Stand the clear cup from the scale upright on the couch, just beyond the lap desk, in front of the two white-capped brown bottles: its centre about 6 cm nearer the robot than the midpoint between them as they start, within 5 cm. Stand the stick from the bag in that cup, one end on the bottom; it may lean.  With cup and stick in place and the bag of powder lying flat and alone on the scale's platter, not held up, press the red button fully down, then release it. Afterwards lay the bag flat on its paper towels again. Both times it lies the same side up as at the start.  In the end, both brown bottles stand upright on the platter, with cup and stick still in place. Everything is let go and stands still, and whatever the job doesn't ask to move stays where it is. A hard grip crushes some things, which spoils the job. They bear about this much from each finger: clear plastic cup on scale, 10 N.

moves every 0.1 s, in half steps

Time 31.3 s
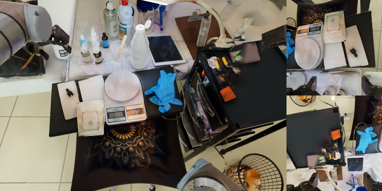C561 R582587333497587550400502491087 L430640363534594503406534491087

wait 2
R499502502
R495510511499494498500
R487522523498488493500
R479538540497478489500
R464554556496470484500
R447572572495460480500
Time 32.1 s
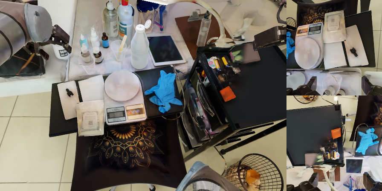C561 R580591337497587549402506484087 L431640363534594503406534491087

R422590584496454476500
R397606594497446472500
R367622596498440468500
R335636593501434465500
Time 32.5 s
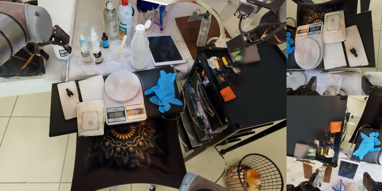C561 R569602348497588547409516463087 L431640363534594503406534491087

R303648582504430464500
R339618557504444472500
R316624540506442471500
R295632520509440469500
